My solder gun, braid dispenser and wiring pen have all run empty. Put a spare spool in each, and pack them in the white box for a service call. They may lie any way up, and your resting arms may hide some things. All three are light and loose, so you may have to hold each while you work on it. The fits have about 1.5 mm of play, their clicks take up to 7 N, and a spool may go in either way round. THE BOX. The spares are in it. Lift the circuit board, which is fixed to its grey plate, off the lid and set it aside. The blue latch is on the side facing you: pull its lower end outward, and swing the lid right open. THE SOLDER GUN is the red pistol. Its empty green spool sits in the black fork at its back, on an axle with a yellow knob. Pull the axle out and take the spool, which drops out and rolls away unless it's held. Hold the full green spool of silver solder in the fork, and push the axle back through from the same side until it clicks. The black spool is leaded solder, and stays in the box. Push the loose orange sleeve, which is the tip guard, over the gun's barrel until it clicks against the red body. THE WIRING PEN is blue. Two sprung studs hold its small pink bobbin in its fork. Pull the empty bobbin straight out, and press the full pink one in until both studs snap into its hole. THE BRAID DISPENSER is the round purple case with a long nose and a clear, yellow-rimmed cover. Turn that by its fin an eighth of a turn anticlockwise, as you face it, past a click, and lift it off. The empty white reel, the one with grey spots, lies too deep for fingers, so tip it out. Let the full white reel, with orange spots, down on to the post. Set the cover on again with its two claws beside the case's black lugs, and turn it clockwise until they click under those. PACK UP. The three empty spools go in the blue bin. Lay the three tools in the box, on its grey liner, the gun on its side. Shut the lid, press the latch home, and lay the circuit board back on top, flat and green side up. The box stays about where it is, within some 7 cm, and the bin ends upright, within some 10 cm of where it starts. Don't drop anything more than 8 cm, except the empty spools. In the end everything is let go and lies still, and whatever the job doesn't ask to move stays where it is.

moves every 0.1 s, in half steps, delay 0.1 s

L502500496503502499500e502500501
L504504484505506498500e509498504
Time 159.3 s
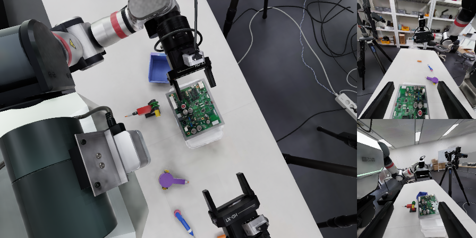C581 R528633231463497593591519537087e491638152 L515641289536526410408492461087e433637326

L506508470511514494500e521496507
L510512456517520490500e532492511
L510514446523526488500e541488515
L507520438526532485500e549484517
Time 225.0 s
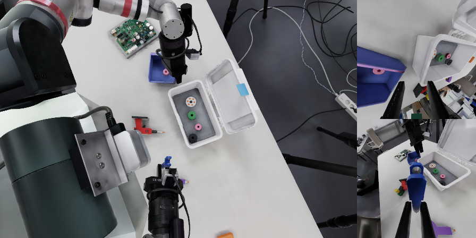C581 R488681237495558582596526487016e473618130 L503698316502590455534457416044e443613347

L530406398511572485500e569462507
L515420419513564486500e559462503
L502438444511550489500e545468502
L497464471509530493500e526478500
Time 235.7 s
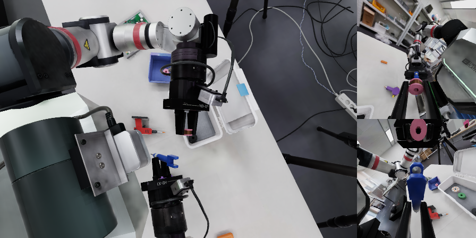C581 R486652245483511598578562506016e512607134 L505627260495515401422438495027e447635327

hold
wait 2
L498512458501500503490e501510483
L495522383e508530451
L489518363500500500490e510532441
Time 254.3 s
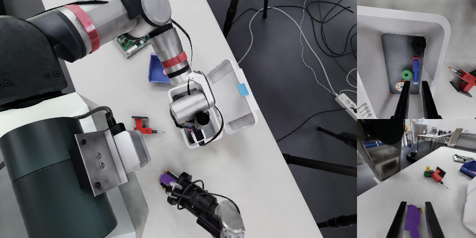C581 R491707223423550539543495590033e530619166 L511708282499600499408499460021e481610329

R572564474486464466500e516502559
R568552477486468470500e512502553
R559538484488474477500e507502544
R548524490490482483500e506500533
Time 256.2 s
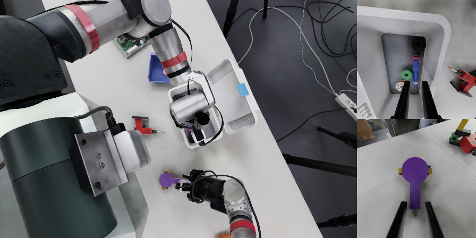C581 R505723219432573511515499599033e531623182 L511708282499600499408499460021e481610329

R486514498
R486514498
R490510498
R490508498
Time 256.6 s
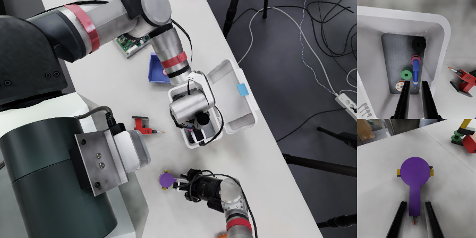C581 R503725219432573511515499599033e530624182 L511708282499600499408499460021e481610329

R492506499500500500467
R496504498498500499467
R499502497497500501481
R499502497500500500481e492508492
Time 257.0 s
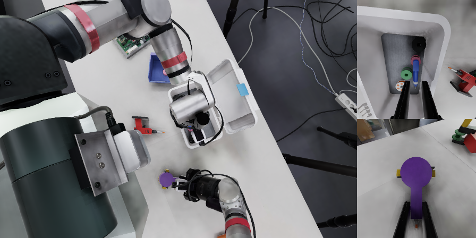C581 R502726219432573511516500599020e530625182 L511708282499600499408499460021e481610329

R499502497500500500481e493506491
R498492499
R499482497
R501474498
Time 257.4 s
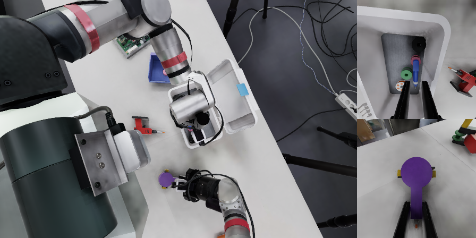C581 R502725219432573511516500599020e530625181 L511708282499600499408499460021e481610329

R502474501
R502474501
R504474502
R504484502
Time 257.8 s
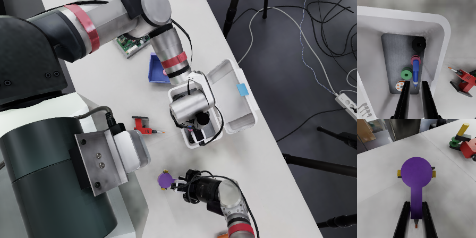C581 R502720218432573511516500599020e533621178 L511708282499600499408499460021e481610329

R504494502
hold
hold
hold
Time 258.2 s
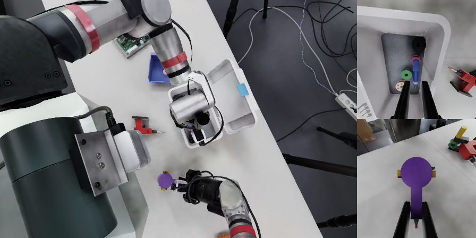C581 R502719219433573511516500599020e533620178 L511708282499600499408499460021e481610329

hold
hold
hold
R491496505501504503490e497502497
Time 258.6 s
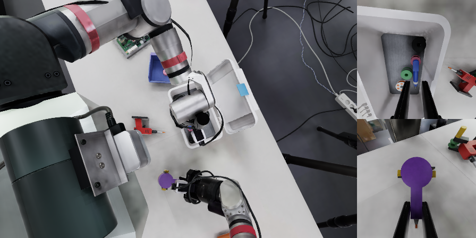C581 R502719219432573511515500599020e533620177 L511708282499600499408499460021e481610329

R471482522505512515490e492508488
R447460543508522527490e483516480
R433436561512532538490e476522468
R432412573516540548490e468524458
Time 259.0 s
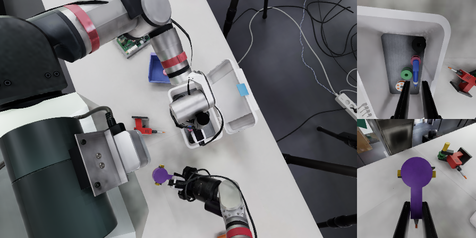C581 R493711227423559525531499595020e530623173 L511708282499600499408499460021e481610329

R449390580520544556490e461528453
R473370580524548560490e455526448
R503358569527550559490e452520443
R534354549530550556490e449516441
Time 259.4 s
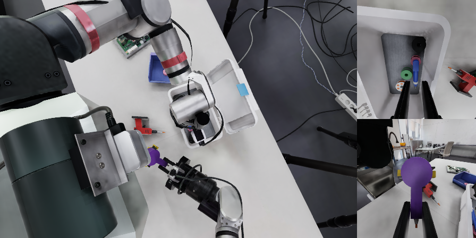C581 R486684243421516560561504579020e521627163 L511708282499600499408499460021e481610329

R557354529533548551490e447510441
R574362505533544546490e448506443
R581378484532538537490e451500451
R578396470527534529490e456498455
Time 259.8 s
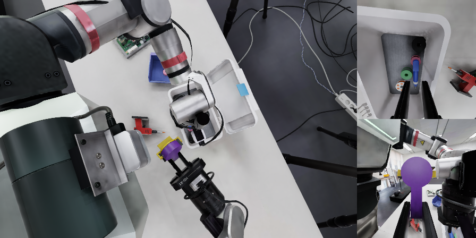C581 R501655245446475580581512558020e511629152 L511708282499600499408499460021e481610329

R565416465524528521490e462494462
R548438468518520514490e472496473
R528464479509510508490e485496485
R510486491505504504490e495498496
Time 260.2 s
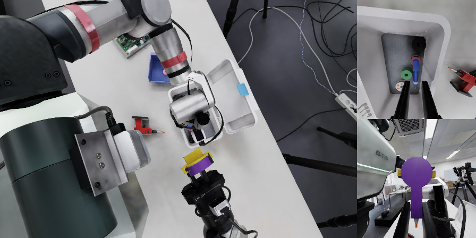C581 R511641239462460583587515547020e505628146 L511708282499600499408499460021e481610329

hold
hold
hold
hold
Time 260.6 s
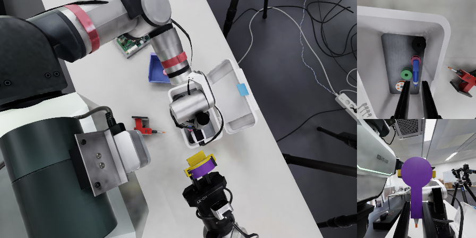C581 R511641239462459583587515547020e505628145 L511708282499600499408499460021e482609329

L502480501e502488505
L504442502e506464518
L506432502e507458520
L504462502e503476512
L500492500
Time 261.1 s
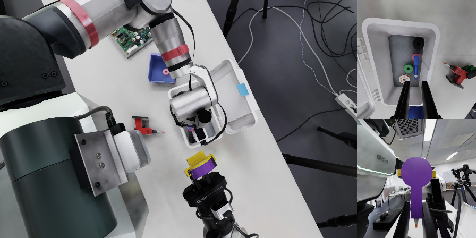C581 R511641239463459583587515547020e505628145 L511698282499600499408499460021e482605332

hold
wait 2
L494500493497498501500e497504501
L480496470487492505500e490512504
L460490442475484513500e476526510
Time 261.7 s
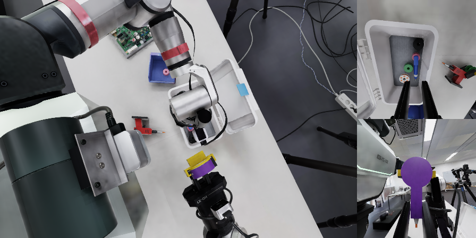C581 R511641239463459583587515547020e505628145 L510697280498600495409496458021e480606333

L446480416462474519500e461538514
L440466401453468524500e449544518
L443446398448462526500e438548517
L451426401443458526500e427548519
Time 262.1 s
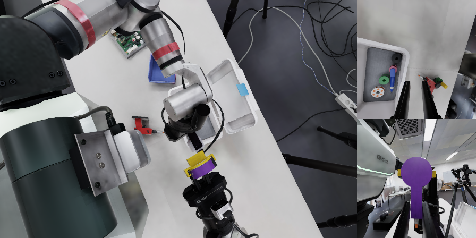C581 R511641239463459583587515547020e505628145 L498689260487592462424466445021e471613335

L462408415443456528500e416546519
L473394434442454530500e409542516
L486388455445452527500e403536513
L496388479450454526500e402528511
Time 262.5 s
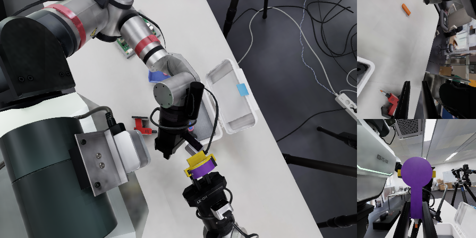C581 R511641239463459583587515547020e505628145 L493667245490565424453430446021e454621339

L501392498453458524500e404520507
L503402514459460520500e404510505
L501414524466464518500e412504502
L501428529471470516500e426498501
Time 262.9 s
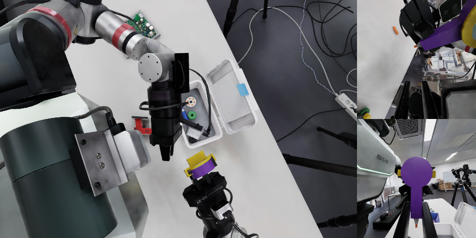C581 R511641239463459583587515547020e505628145 L493646247506538408479410461021e436624340

L500442526477478512500e440496498
L498460521485484509500e455496498
L499478513493490506500e472496499
L500492506e489498500
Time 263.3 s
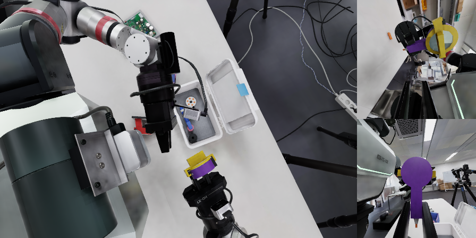C581 R511641239463459583587515547020e505628145 L493637251515528405490405470021e426624340

hold
hold
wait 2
L518486493487486505500e487514484
L557452487459458520500e463542449
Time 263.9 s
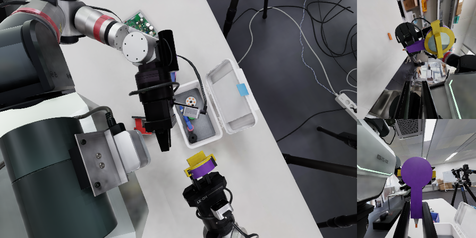C581 R511641239463459583587515547020e505628145 L494635251519525405493404473021e423626337

L585430499437438532500e447558421
L570444514447448528500e453544430
L530476511476478511500e477518466
L507496503496496500500
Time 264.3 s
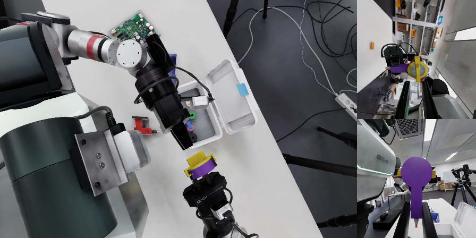C581 R511641239463459583587515547020e505628145 L507625251547500412513401507021e417633328

hold
hold
hold
L502498494500500500505
L507498490500500500505
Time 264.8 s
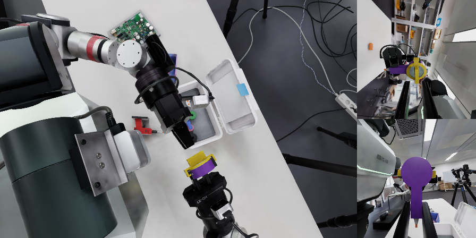C581 R511641239463459583587515547020e505628145 L507625251547500412513401507022e417633327

L508498486
L508498486
L506498492
L506500492
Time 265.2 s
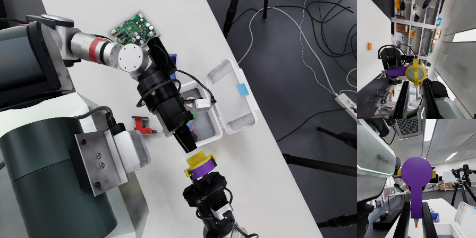C581 R511641239463459583587515547020e505628145 L509624249547500412513401508025e419634327

L507500490
L505500489
L504500491
L504500491
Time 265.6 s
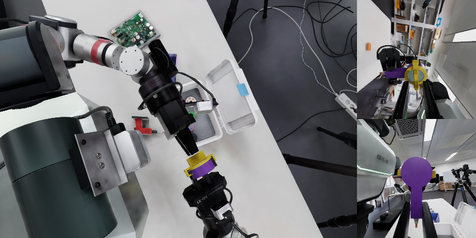C581 R511641239463459583587515547020e505628145 L509624247547500412513401507025e420635326

L506500492
L506500492
L505500493
L505500493
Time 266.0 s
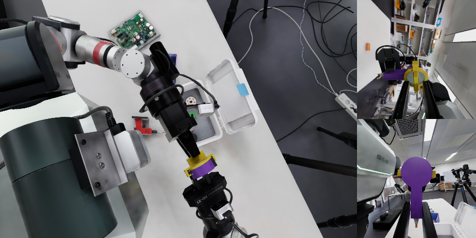C581 R511641239463459583587515547020e505628145 L510624246547500412513401507025e422635326

L506500492
L504500491
L503500493
L503500493
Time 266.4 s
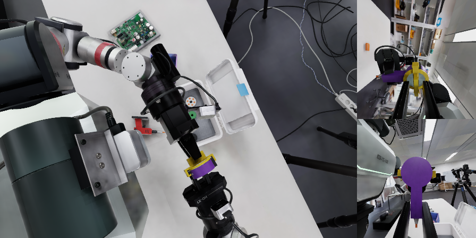C581 R511641239463459583587515547020e505628145 L511624245547500412513401507025e423636326

L505500493
L505500493
L504500495500498500475
L501500498500498500475
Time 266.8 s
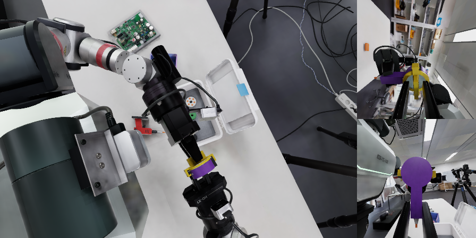C581 R511641239463459583587515547020e505628145 L512624243548500412513401508012e424636325

L498500499500500500488
L498500499500500500493
L499500497500500500493
L498500499500500500493
L500500500
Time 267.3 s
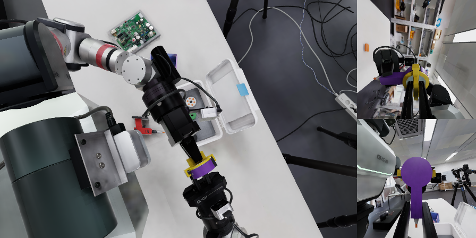C581 R511641239463459583587515547020e505628145 L512624243548500412513401508008e424636325

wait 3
R500500500500500500519
R500500500500500500519
R500500500500500500516
hold
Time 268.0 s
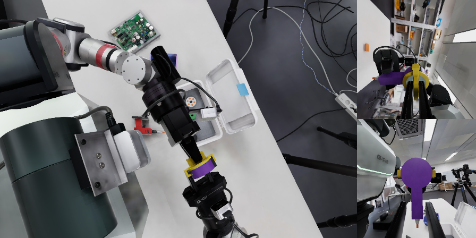C581 R511641239463459583587515547037e505628145 L512624243548500412513401508008e424636325

hold
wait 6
R511512479e503498499
R530532439e503496499
R533536432e503496499
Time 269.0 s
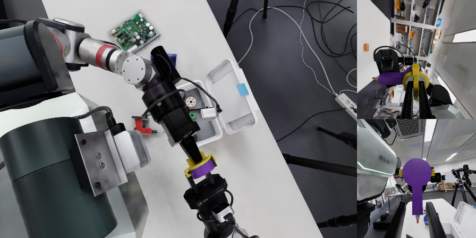C581 R514643233462458582587515548038e505628145 L512624243548500412513401508008e424636325

R517520464e501498498
R505504493
hold
hold
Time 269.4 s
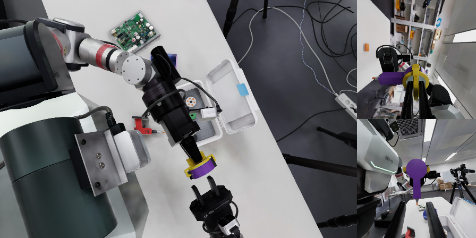C581 R516646229462458583587515547038e505628145 L512624243548500412513401508008e423636326

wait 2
L497504501495500507493e495498502
L491514505485496526493e483490510
L486532513470490550493e466476523
L479552524459484572493e454464531
L475580539452476593493e446452536
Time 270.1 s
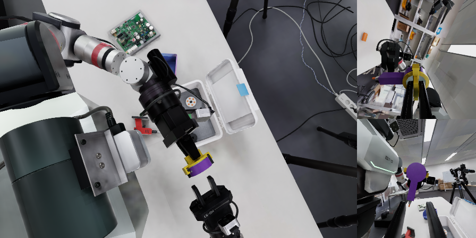C581 R516646229462458583587515547038e505628145 L510628245553498415537411525008e419633328

L467608553448468608493e442442539
L451636564448460617493e444434539
L432654573456452620493e449428537
L407662580464446615493e456426533
